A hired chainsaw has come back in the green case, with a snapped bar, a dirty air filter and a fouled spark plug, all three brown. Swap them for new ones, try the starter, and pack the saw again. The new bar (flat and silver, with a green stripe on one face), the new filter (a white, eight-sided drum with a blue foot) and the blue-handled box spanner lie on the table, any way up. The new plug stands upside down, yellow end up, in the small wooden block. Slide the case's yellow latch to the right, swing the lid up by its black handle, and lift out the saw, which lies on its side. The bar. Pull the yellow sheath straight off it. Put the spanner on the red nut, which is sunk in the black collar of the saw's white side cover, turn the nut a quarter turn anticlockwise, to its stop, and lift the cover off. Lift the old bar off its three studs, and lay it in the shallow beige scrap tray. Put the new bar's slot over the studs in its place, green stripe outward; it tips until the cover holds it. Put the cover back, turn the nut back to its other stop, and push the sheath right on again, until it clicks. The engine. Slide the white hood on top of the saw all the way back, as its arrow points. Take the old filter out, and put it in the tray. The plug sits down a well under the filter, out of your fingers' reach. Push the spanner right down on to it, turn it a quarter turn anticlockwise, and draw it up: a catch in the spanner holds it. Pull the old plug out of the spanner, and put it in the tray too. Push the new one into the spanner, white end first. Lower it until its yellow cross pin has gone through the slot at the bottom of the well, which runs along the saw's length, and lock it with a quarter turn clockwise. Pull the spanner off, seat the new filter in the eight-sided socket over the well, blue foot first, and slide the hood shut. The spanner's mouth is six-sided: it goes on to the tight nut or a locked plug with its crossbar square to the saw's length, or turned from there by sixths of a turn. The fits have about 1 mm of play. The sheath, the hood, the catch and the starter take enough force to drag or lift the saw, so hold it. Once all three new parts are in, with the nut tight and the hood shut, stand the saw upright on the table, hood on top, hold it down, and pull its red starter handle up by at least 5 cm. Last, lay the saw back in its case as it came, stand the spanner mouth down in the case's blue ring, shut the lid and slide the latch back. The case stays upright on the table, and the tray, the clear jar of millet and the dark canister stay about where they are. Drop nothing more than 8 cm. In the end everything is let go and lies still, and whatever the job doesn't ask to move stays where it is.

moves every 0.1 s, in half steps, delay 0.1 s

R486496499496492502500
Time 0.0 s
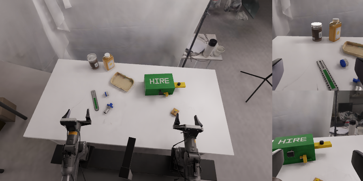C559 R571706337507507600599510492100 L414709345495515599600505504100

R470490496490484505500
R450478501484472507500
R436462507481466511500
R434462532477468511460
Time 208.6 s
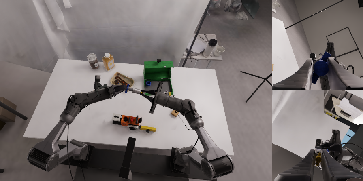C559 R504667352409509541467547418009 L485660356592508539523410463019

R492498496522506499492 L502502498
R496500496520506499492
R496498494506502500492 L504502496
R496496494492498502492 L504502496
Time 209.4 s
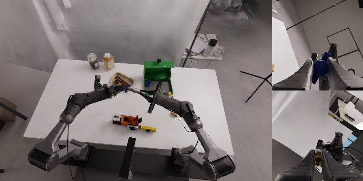C559 R503667353411507545465553422009 L485660356592508539524410463019

R496498494492494504492 L502502496
R500500492494494502492 L502500496
R500498492494496502492 L502502496
R498498494496496502492
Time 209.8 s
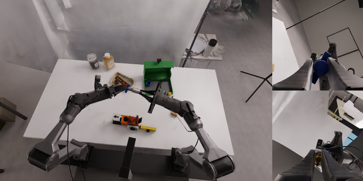C559 R503667352410507543466550421009 L485660356592508539524410462019

R498498496
R498498496
hold
hold
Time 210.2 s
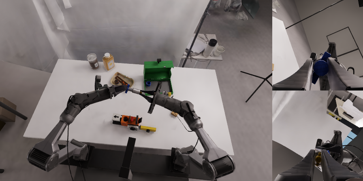C559 R503667352410507543466550420009 L485660355592508538524410462019

R500498498498498502522
R498498496498498500522
R498500498498498500516
L496494506
L496494506
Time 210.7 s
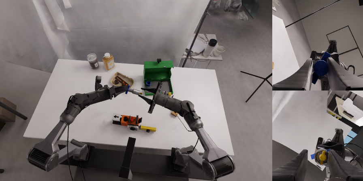C559 R503667352410507543466549420030 L486661355592509537523410463019

L498494506
L498496506
R518504493 L498496506
R537506486 L498496504
R545508484 L498496504
R549512483 L498496504
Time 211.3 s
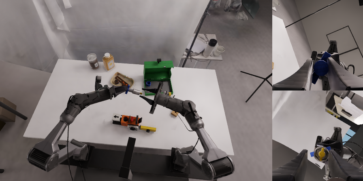C559 R506666351409507540467548419030 L485661355592509537523410463019

R531518488505504490500 L508512494500502508490
R516524491511504481500 L517530481499508518490
R508530496518506471500 L523556473498512528490
R508534500522508465500 L524574469494516534490
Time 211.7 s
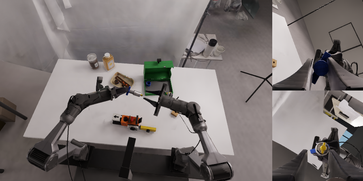C559 R509668348409510540471552420030 L487663353593514535527412461019

R508526504520510471500 L517564479496512528490
R508522506524508469540 L513568479496510532490
R508522506528508466540 L511576473496512536490
R508516506525508473525 L509564477496510530490
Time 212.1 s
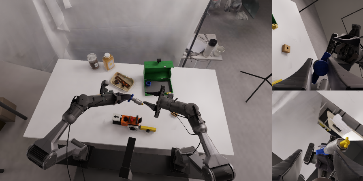C559 R509673347412522542480563425055 L490674348591531527540418460019

R510518505526508471506 L503568482498508532490
R510520505530506466500 L501576480500510536490
R510514505527504473500 L499560484500508528490
R510514507531504472500 L493566486502506532490
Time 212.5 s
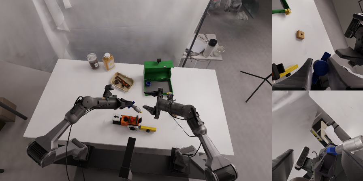C559 R509678347416531544492574433070 L491685344585548521552426457019

R510516507534502468500 L491574484504508538490
R510520505540502464500 L485584485509508546490
R510524505540500462500 L479588489511508547490
R510526505542500462500 L476580497515508547490
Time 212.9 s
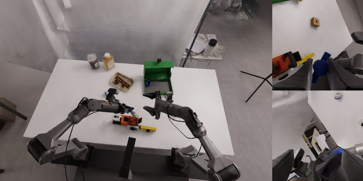C559 R509681346420538547507583445070 L489696341575564518563440451019

R512532505542498462500 L474576501519508547490
R512532507542498462500 L474568505522508545490
R512530507544496464500 L475560511524506543490
R510528505544494466500 L475550517528506541490
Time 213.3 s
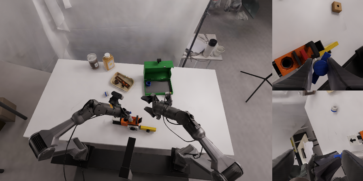C559 R509686346426544552526589462070 L485707340557579522572464441019

R510528505544494466500 L477544521532508538490
R510526505546492467500 L483536523534508534490
R510524505546490467500 L487530525534508530490
R508522506548490469500 L493542518525506519490
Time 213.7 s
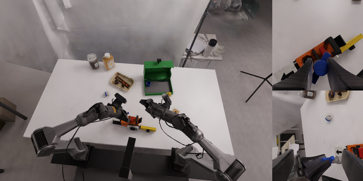C559 R509692346431547556545587483070 L482713343541585533573490433019

R506520504548488469500 L497556512515504509490
R506520504548486469500 L498546506506502504490
R506518504547486471500 L500526504
R504518502549484471500 L502510502
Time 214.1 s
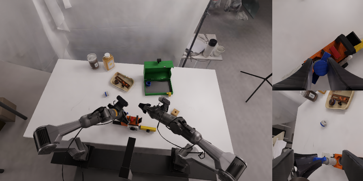C559 R509697345435546560561579505070 L481719345537585539572500431019

R504520502549482471500 L502506502
R502520500549480473500 L500508500
R500522500547480473500 L500508500
R500524500545478474500 L500506500
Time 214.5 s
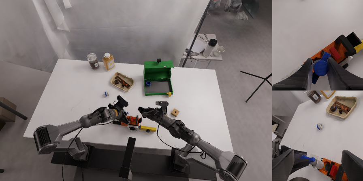C559 R509701345435543563571565528070 L481720345537584539572501431019

R500526502545478472500
R498528500545476472500
R496530498543474474500
R496532496539472476500
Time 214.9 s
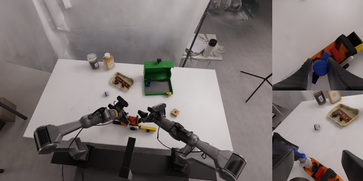C559 R509706344434539564575541552070 L481720345537584539572501431019

R496534494537472476500
R496538492535468476500
R495540490535466476500
R493542486531462476500
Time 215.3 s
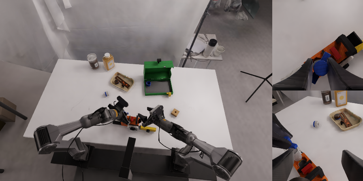C559 R509712345431539561572522566070 L481720345537584539572501431019

R491544484529458476500
R491548482523454479500
R489550479519450481500
R489550475511450487500
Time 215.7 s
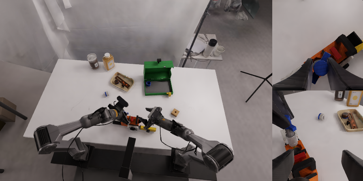C559 R508720345425542552558503581070 L481720345537584539572501431019

R491542474508454492500
R491528480506460498500
R491516484504466502500
R491512486502470504500
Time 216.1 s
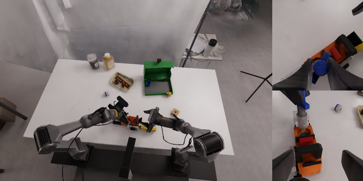C559 R507729342418547533536497593070 L481720345537584539572501431019

R491508486500472506500
R493508486500474506500
R493504486500480506500
R495504486500480506500
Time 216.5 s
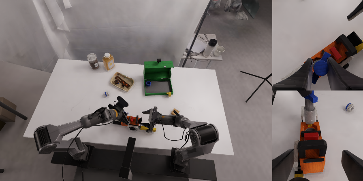C559 R507733342415548523525498597070 L481720345537584539572501431019

R495504488498480506500
R495498488498484506500
R495494488500488506500
R497490488500494506500
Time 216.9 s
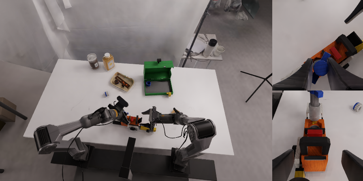C559 R506734341414548516518499598070 L481720345537584539572501431019

R497490490500496508500
R497490490500496508500
R497490490500496508500
R498492492498498506500
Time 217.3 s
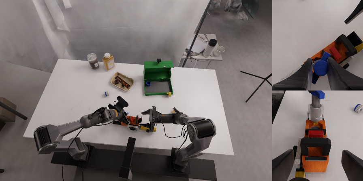C559 R506734341413547516517499599070 L481720345537584539572501431019

R500498492
R500502494
R502502494
R502502496
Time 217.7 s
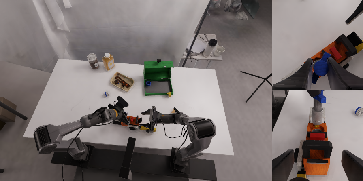C559 R506733341412545515516499599070 L481720345537584539572501431019

hold
hold
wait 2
R484506503 L498504502
R472512504500498500500 L498506504500498500490
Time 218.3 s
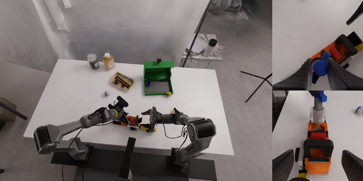C559 R506733340412545515517500599070 L481720345537584539572501431019

R474510503 L498506504
R472510510 L498504504
R473508514 L498500504
R473508516
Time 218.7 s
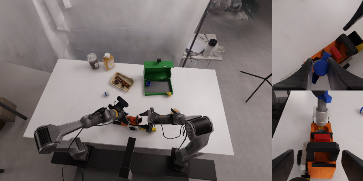C559 R502735339412545513515502599070 L481721345537584539572501431019

R477506517
R479506515
R479506515
R479506513
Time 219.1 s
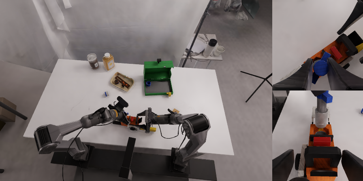C559 R499737340412545513515502599070 L481721345536584539572501431019

R481504513
R487502513
R491500513
R493498510
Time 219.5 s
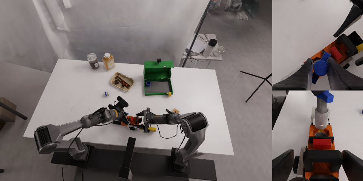C559 R497738341412545513516502599070 L481721345537584539572501431019

R493498510
R495498510
R495498510
R494498508504500498460
R496500504502500498460
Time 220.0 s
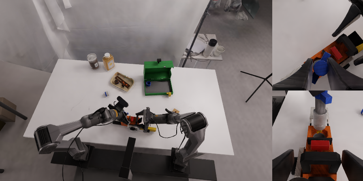C559 R496738342412546514516500599055 L481721345537584539572501431019

R498500502502500500460
R500500500500500500460
R500500500500500500460
R500500500500500500460
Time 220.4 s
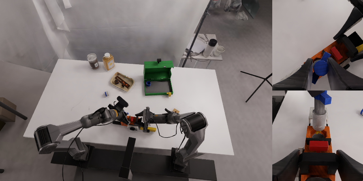C559 R496738342412546514516500599052 L481721345536584539572501431019

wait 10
L500510500
L500520500
L500528498
L498534498
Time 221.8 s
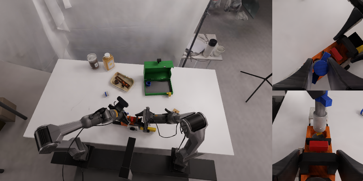C559 R496738342412546514516500599052 L481723345537584540572501431019

L498534498
L498534498
L498532498498498502490
L500530496
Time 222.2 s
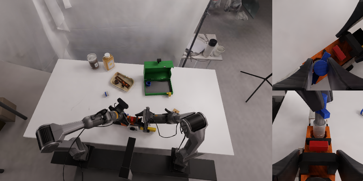C559 R496738342412546514516500599052 L481728346537584540573501431019

L500522496498488500490
L498516496498480500490
L498516494498470500490
L498518494498466502490
